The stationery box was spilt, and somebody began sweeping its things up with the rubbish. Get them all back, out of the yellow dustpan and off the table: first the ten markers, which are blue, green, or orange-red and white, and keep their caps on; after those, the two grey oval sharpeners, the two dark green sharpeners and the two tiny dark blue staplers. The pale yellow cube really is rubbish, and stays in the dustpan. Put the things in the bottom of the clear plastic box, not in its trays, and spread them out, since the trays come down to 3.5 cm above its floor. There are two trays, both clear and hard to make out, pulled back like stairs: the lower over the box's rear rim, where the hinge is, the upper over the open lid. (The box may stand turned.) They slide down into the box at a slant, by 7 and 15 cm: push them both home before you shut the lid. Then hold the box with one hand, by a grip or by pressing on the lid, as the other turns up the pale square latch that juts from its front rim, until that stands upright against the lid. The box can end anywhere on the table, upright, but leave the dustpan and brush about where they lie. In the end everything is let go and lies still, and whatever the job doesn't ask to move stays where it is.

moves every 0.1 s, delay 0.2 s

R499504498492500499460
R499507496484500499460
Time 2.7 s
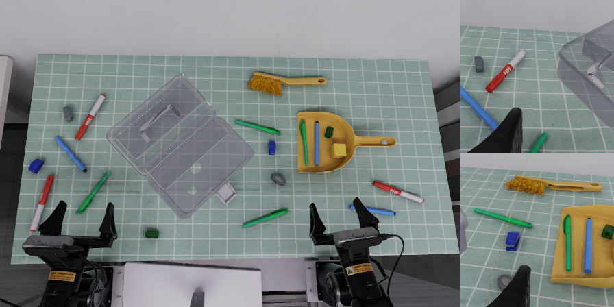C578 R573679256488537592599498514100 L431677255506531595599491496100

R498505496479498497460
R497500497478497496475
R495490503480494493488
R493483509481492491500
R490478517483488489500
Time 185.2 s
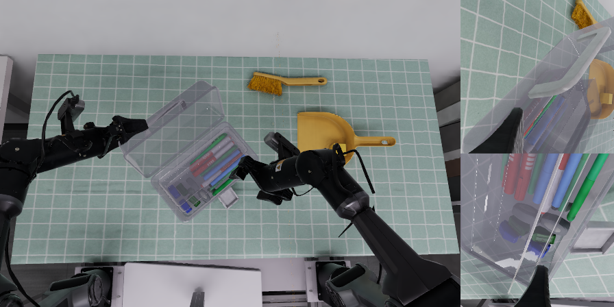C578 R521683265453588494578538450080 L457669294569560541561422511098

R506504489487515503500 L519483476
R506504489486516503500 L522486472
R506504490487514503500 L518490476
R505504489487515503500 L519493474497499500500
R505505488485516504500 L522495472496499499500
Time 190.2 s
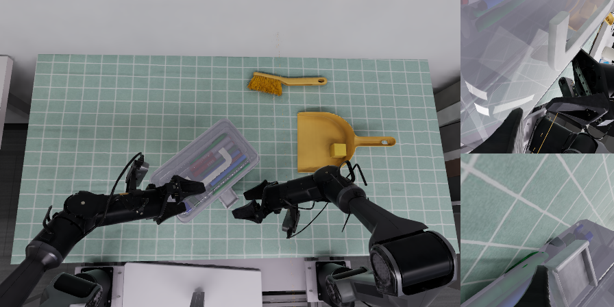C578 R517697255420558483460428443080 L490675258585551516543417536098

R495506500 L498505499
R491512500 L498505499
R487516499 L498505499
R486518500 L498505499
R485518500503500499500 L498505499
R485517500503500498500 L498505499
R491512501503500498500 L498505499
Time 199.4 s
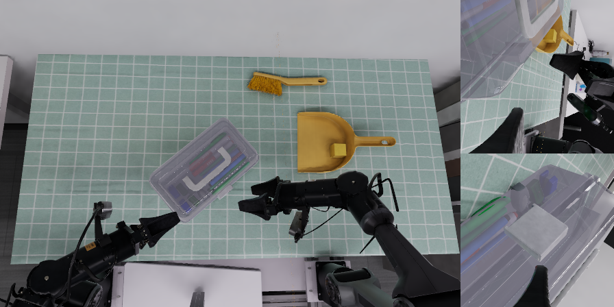C578 R519678258413550498457424452080 L479666246582537543535407513098

hold
hold
hold
hold
hold
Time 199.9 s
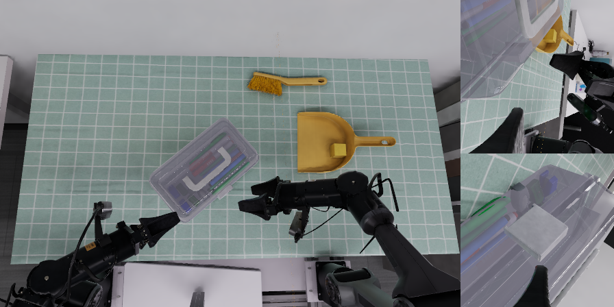C578 R519678258413550498457424452080 L479666246582537543535407513098

done
